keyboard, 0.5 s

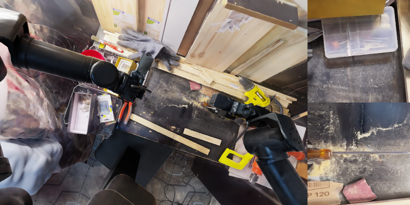R 277 660 -11, -29 95 10, 35 1 94, 16. L -70 661 56, 0 100 0, 90 0 -43, 0. Camera 718, 1 100 1, 100 -1 0

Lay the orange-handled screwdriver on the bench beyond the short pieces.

R> d47 f25 s21 e1 l1 x16 L> f1 w1
